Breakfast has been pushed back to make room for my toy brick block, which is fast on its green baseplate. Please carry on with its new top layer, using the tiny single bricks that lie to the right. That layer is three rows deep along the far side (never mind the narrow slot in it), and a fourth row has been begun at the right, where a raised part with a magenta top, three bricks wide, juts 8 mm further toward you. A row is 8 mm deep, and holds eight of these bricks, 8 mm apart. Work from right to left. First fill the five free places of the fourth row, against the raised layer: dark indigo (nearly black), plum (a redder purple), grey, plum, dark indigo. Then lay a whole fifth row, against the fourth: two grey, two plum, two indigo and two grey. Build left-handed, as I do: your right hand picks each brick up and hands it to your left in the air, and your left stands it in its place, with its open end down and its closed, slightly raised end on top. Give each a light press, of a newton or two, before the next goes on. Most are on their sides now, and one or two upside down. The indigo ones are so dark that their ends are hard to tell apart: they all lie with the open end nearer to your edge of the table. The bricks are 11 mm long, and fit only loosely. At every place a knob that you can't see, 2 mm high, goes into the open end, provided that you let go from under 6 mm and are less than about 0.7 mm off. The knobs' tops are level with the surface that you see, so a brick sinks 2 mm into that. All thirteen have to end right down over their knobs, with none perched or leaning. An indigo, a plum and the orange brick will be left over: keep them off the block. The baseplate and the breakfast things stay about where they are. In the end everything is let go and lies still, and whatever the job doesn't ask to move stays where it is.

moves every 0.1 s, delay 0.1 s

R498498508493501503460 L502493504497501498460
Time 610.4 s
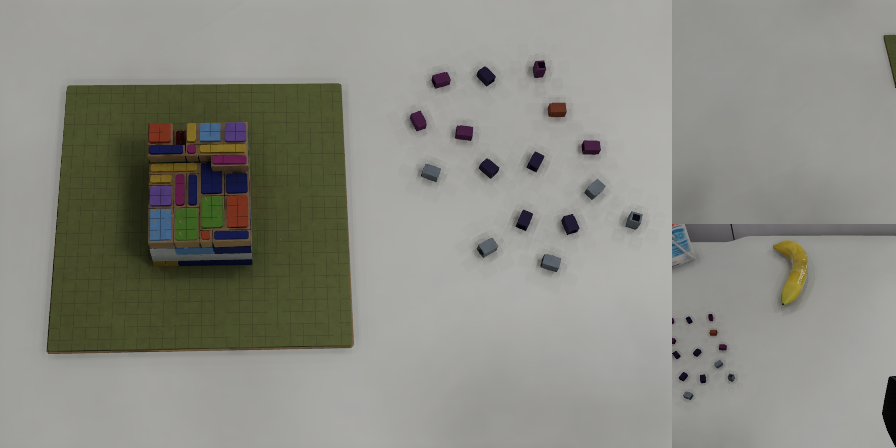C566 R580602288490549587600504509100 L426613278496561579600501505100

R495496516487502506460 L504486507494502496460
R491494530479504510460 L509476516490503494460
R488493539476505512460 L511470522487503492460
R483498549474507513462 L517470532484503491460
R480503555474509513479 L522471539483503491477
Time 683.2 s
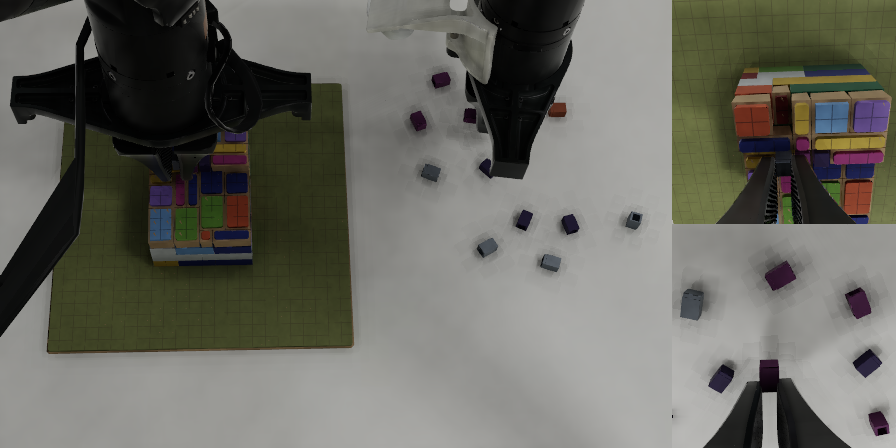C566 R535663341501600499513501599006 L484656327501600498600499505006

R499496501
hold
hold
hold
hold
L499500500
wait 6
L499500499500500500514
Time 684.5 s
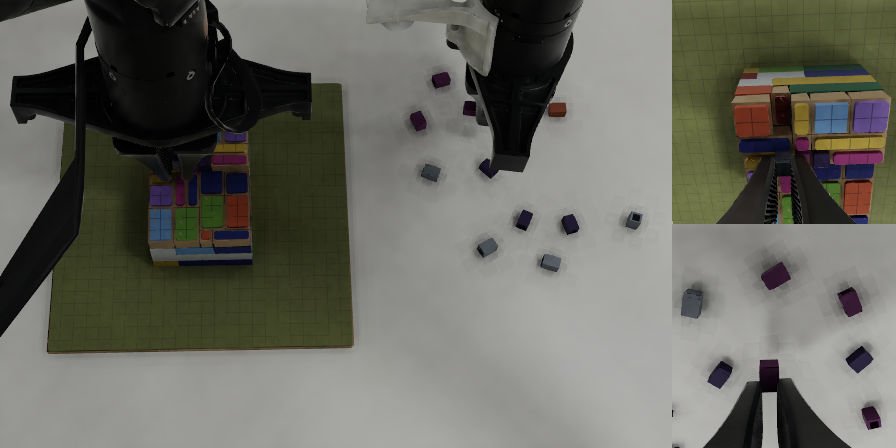C566 R535662341501600499513500599006 L484656327501600498600499505006

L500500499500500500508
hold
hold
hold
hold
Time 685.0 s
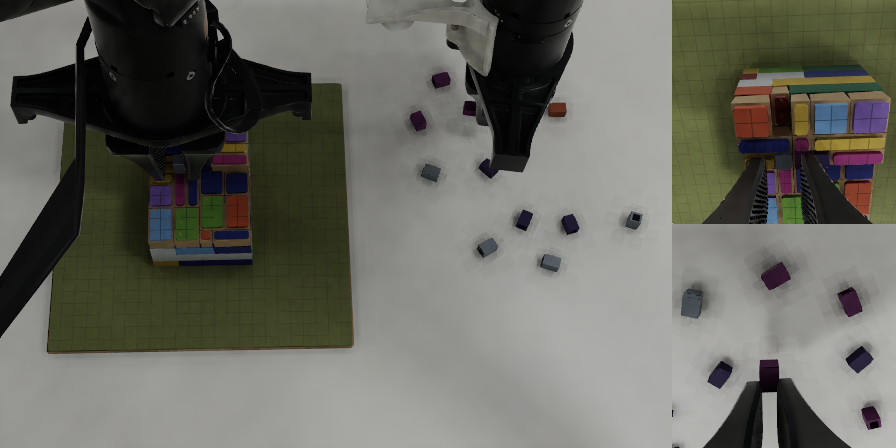C566 R535662341501600499513500599006 L484656327501600498600499505014

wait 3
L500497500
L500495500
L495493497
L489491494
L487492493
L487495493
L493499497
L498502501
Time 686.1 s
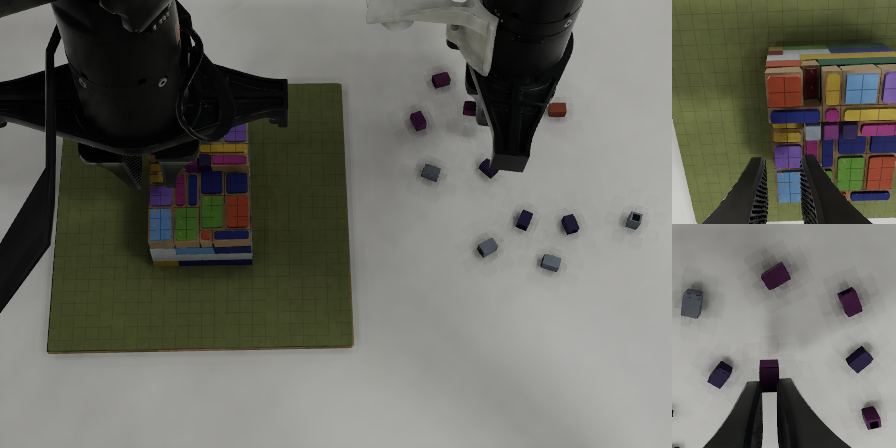C566 R535662341501600499513500599006 L481654325500600498600500505014

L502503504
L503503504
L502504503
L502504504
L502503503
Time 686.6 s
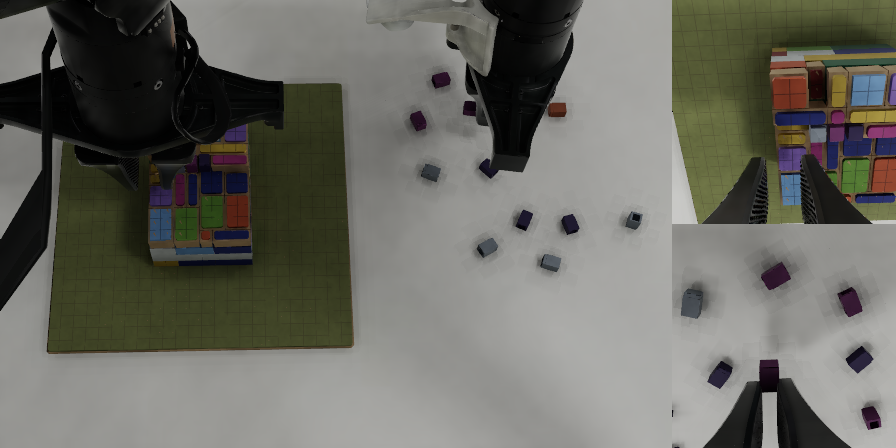C566 R535662341501600499513500599006 L480655325501600498600499505014

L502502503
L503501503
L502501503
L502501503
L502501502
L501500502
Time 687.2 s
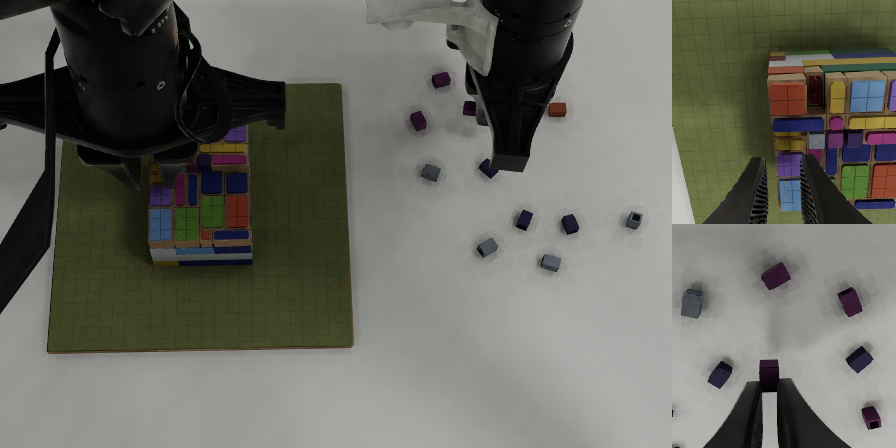C566 R535662341501600499513500599006 L481655325501600498600500505014

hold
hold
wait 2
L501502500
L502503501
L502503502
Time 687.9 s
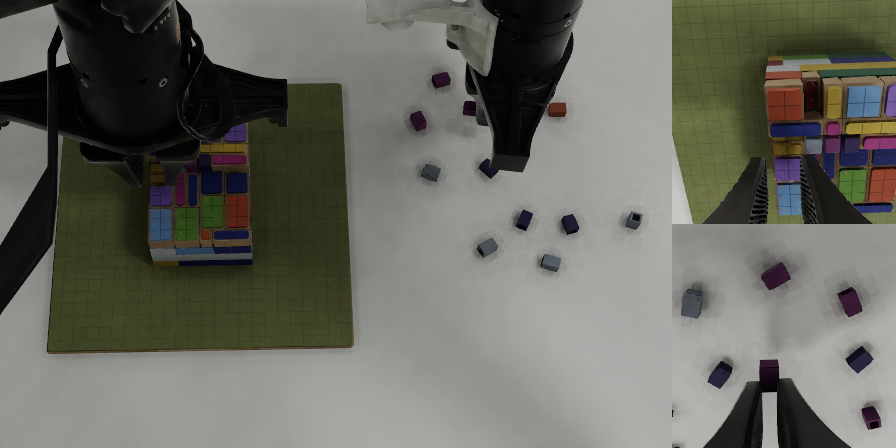C566 R535662341501600499513500599006 L481655326501600498600499504014

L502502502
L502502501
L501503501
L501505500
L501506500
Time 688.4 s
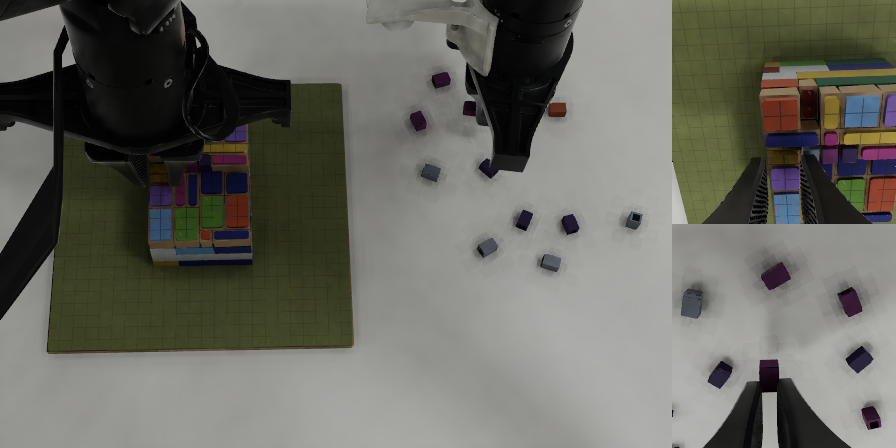C566 R535662341501600499513500599006 L481656327501600498600499504014

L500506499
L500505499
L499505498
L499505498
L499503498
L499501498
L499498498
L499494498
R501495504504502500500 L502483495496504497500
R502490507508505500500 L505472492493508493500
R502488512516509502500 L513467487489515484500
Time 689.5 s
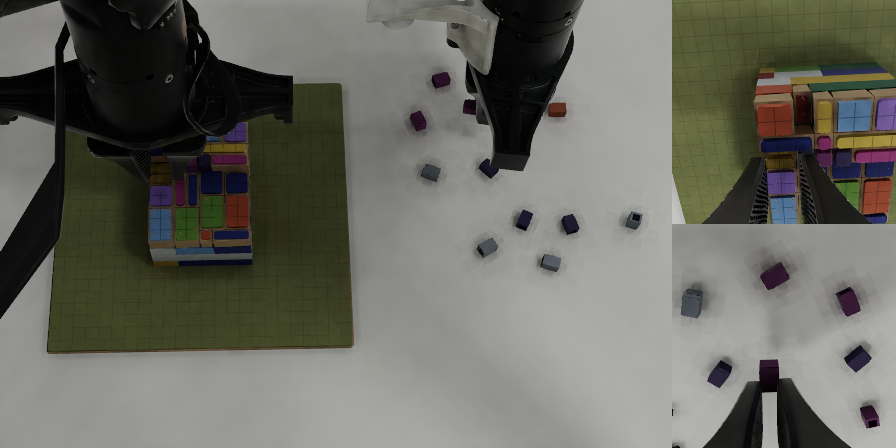C566 R535661342501600501514499599006 L482655327502600498600498502014

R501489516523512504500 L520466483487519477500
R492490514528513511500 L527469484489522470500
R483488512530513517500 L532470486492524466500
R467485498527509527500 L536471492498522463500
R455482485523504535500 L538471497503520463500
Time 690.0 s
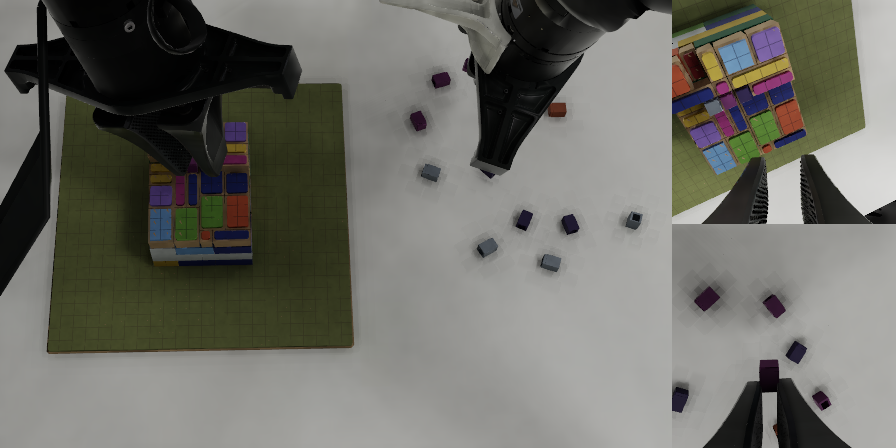C566 R533656346491594532532472591006 L490646323533592480591463480014

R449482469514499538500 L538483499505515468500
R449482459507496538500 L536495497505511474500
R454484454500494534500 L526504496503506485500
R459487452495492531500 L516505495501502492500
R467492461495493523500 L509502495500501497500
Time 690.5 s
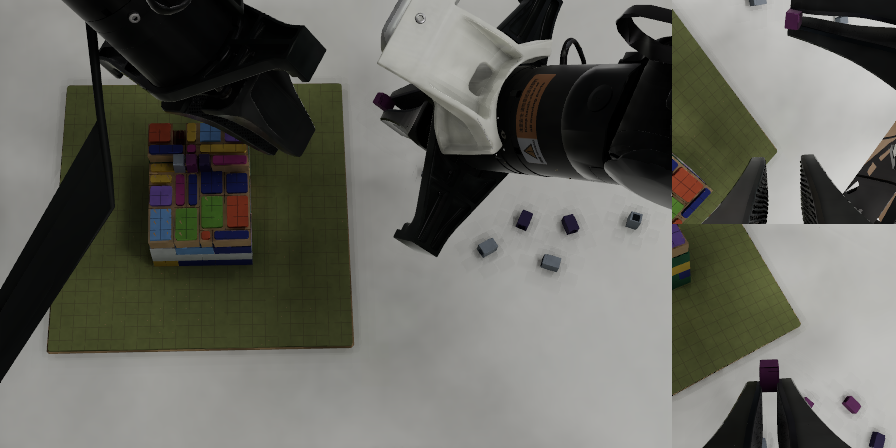C566 R516650333451575544545478587006 L502642325560577479568437463014

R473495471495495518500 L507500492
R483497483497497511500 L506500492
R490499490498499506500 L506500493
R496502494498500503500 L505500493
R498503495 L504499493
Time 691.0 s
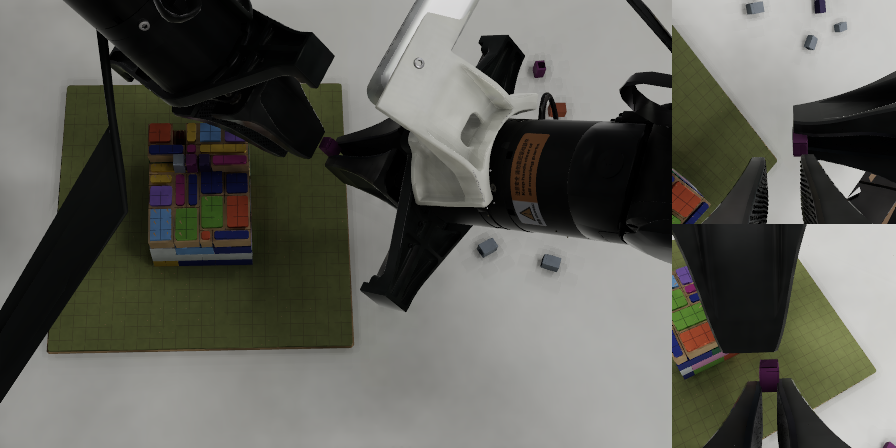C566 R509647325436566539544490589006 L503643325561577479567437462014

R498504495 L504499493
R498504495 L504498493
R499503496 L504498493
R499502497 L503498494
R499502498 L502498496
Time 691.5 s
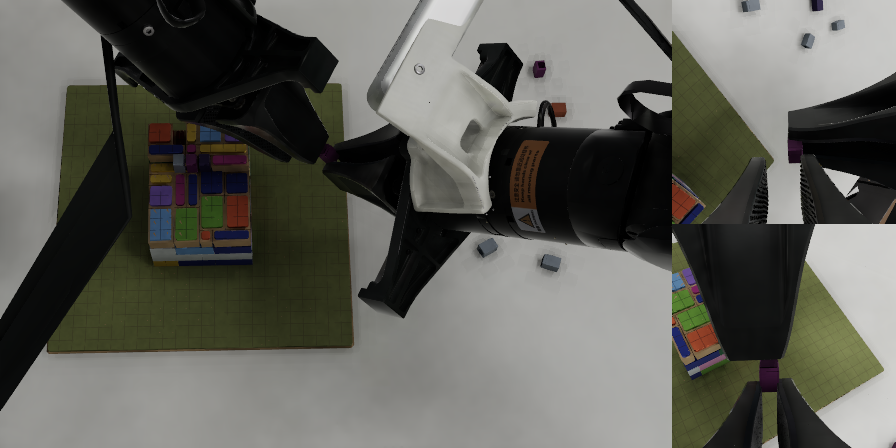C566 R509648324435565538544491590006 L504643324561576479567436462014

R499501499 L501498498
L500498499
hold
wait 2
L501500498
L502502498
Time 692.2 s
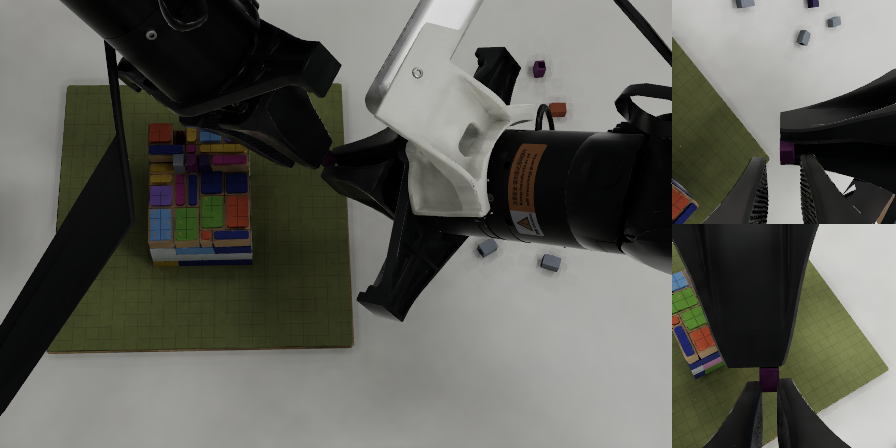C566 R508648323435565538543492590006 L504643323561576478567435462014

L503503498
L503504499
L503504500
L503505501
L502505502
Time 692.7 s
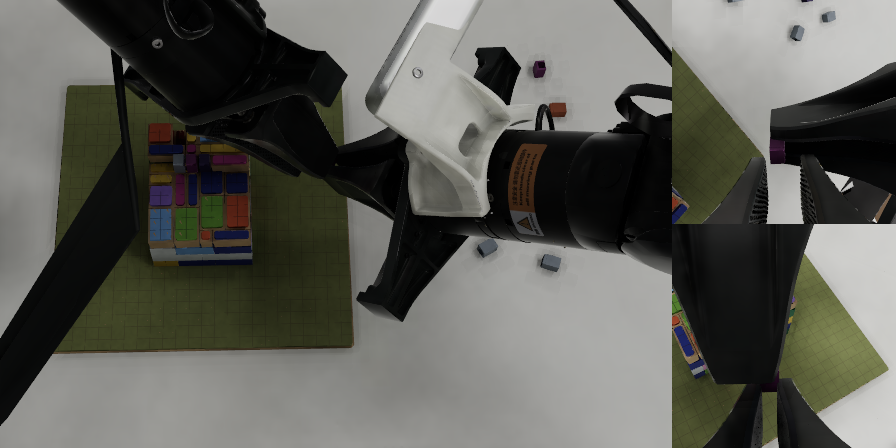C566 R508648323435565538544492590006 L505644322561575477566435462014

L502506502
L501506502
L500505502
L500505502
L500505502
